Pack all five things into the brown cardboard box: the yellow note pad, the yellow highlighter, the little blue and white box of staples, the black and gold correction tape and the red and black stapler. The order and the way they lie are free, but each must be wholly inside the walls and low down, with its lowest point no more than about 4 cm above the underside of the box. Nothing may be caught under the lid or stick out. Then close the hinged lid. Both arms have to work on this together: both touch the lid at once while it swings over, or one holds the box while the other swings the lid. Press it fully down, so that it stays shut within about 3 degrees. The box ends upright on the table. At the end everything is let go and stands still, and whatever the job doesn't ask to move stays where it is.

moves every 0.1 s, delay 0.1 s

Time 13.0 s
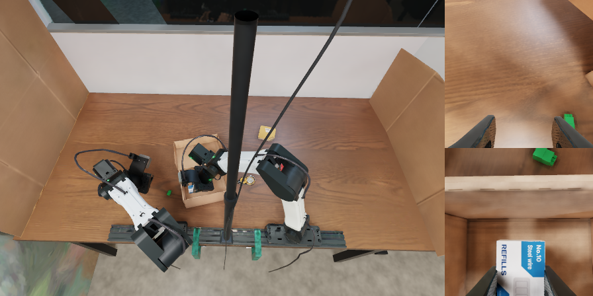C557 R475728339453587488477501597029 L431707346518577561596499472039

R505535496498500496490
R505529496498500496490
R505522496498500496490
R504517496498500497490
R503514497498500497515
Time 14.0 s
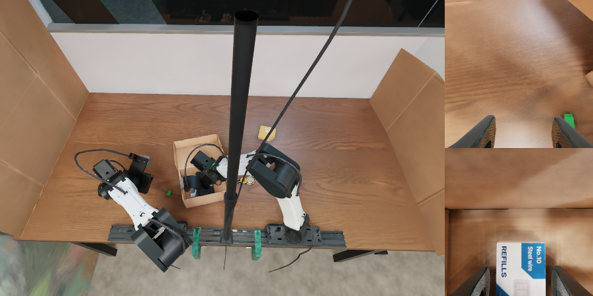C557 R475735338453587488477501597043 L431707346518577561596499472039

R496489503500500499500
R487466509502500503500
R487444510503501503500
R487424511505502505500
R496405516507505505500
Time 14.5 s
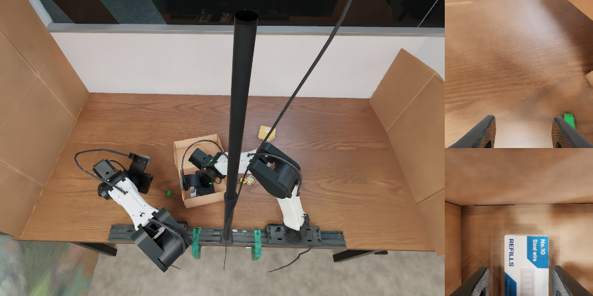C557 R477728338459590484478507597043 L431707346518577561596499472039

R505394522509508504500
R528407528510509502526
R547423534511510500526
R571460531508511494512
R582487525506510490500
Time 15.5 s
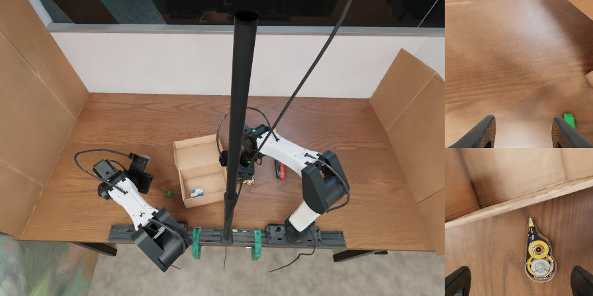C557 R525711351479598497509505599069 L431707346518577561596499472039

R547546512502503492500
R526531508502501496500
R511517506501500499500
R502502506503499501500
R501498505
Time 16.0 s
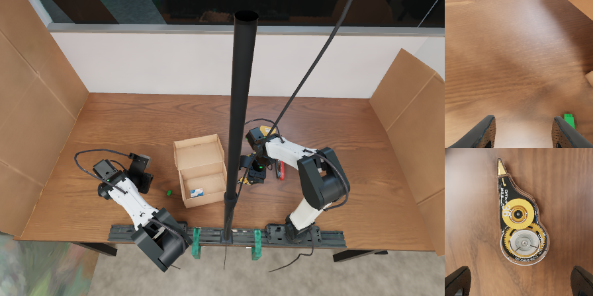C557 R535723354484599500513502599069 L431707346518577561596499472039

R502498503
R502498503
R502498503
R502498503
R503498503
R502498502
R501498501
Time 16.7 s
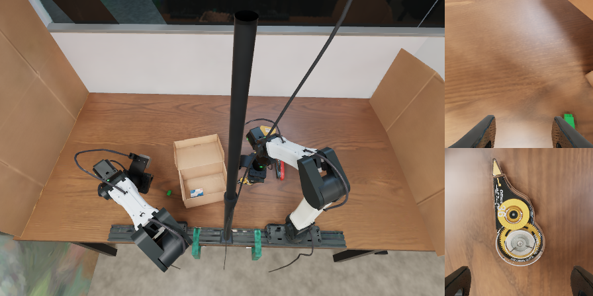C557 R535723355483599500513502599069 L431707346518577561596499472039

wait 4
R500498501
R500498501
hold
hold
hold
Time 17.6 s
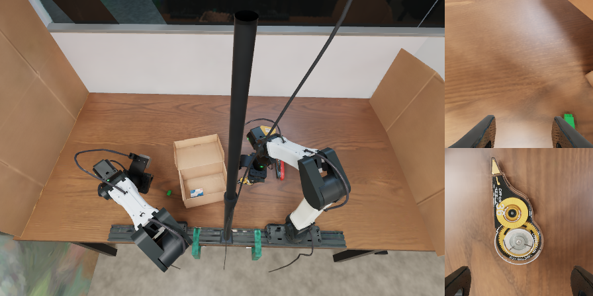C557 R535723355483599501513501599069 L431707346518577561596499472039

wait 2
R498510497499501500500
R497521494498502499500
R496531492497502498500
R496538492496503498500
R496531494496502498500
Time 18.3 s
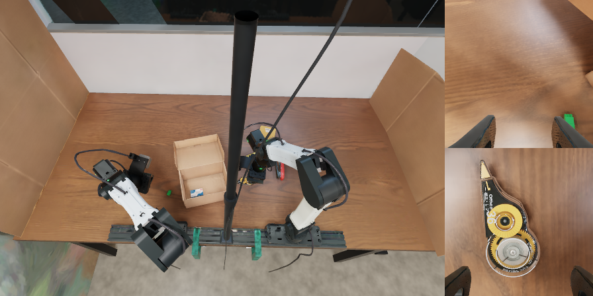C557 R534729356482598505514498599069 L431707346518577561596499472039

R497520496496501498500
R497511498
R498508497497500499500
R498507497
R498507496
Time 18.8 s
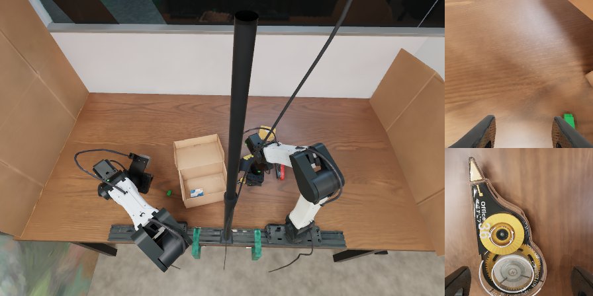C557 R534732356482598504515499599069 L431707346518577561596499472039

R498507496
R498507496
R498505497
R497503499
R498501500
R498500501
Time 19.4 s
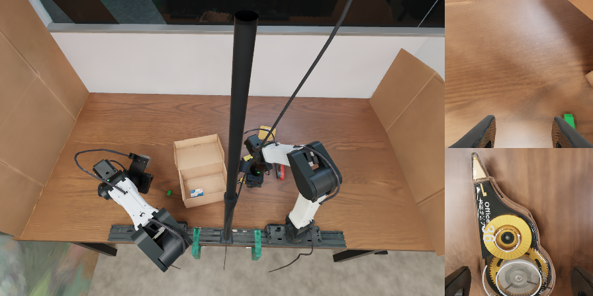C557 R534735355483599501515502599069 L431707346518577561596499472039

R498498501
R498499501
R498499502
R499499502
R499498502
R499498502
R499498502
R499498502
R499499501
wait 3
R500499501500500500462
R500499501500500500462
R500500500500500500482
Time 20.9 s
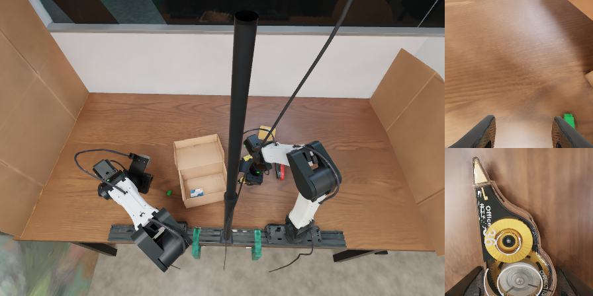C557 R533734355483599501515501599047 L431707346518577561596499472039

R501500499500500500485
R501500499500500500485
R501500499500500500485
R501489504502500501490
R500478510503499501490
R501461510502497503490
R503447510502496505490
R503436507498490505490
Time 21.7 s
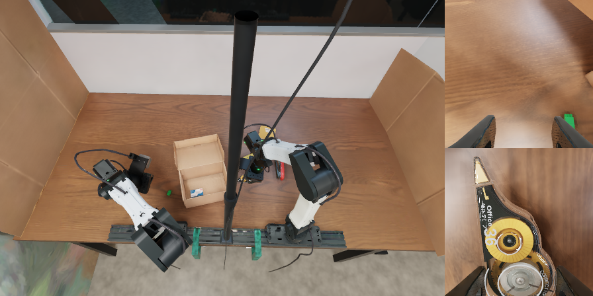C557 R534726355483599498514505599047 L431707346518577561596499472039

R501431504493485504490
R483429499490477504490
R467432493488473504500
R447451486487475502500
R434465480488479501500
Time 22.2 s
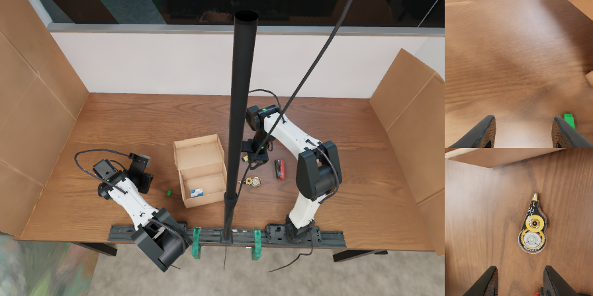C557 R527696353486596475489524596032 L431707346518577561596499472039

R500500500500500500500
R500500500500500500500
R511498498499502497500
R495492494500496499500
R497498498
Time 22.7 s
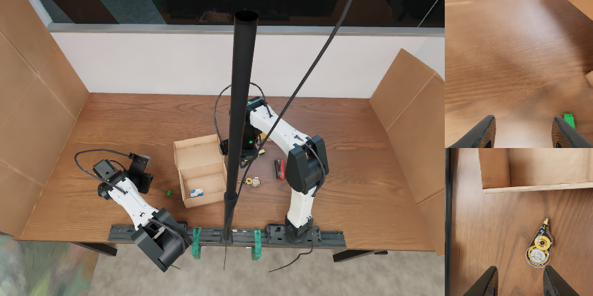C557 R521693351487595471483527595032 L431707346518577561596499472039

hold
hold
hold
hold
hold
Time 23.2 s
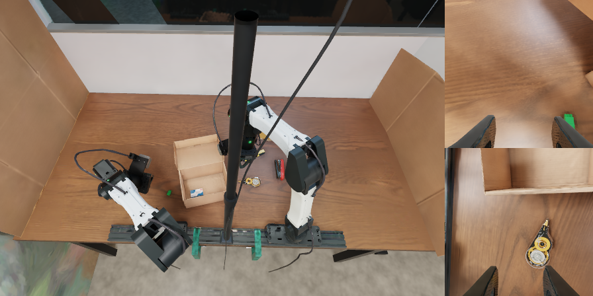C557 R521693351487595471482527595032 L430707346518577561596499472039

hold
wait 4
R507507500501503499537
R514514501502506498537
R525528499505512497518
R534535499509517497500
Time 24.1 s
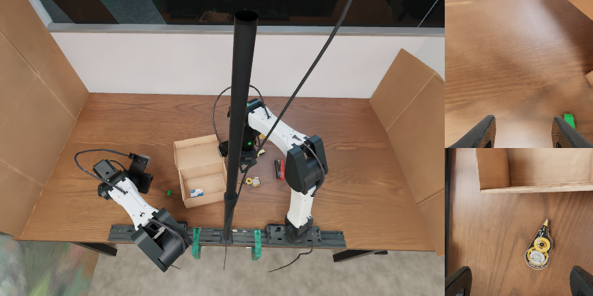C557 R522699352488595473485526595068 L430707346518577561596499472039

R543541498514525496500
R548547497516531495500
R545546495513531494500
R541543494510528494500
R525530496506519496500
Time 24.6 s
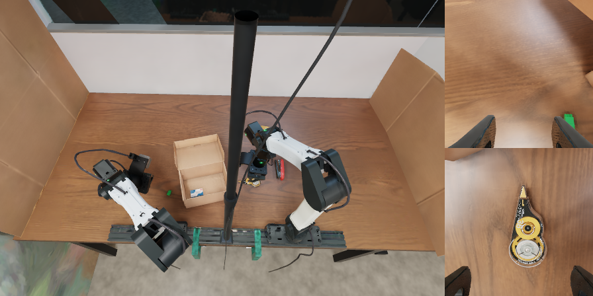C557 R537718352487599498515504599069 L430707346518577561596499472039

R514519496502512498500
R506508499502507499500
R505504498501505500500
R506504496500504500500
R506504496
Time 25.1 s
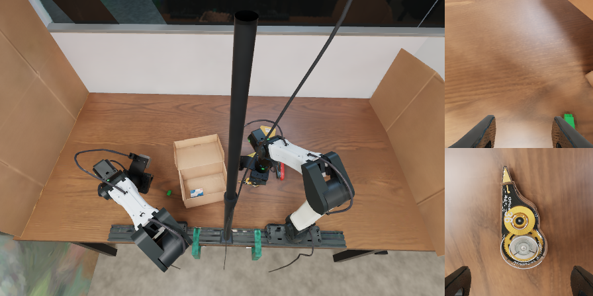C557 R539722352489599501523501597069 L430707346518577561596499472039

R505504496
R505503496
R505501497
R503499499
R501498501
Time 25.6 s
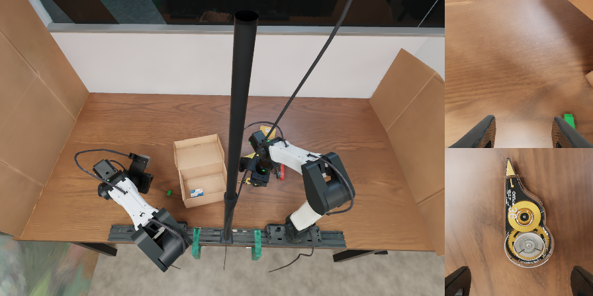C557 R540723351489599501525502597069 L430707346518577561596499472039

hold
hold
hold
R502510501499501499500
R503521501498502499500
R502532499497503498500
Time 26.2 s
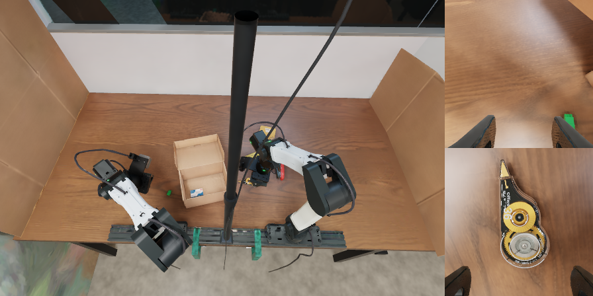C557 R540724353487599504526499596069 L430707346518577561596499472039

R501541495496502497500
R499532496496501498500
R498520498497499498500
R498510500
R498507498
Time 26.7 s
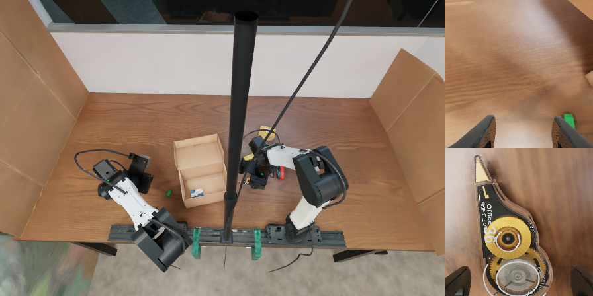C557 R540734353488599504529500596069 L430707346518577561596499472039

R499506497
R499506498
R499506498
R499506497
R499504499
R498502500
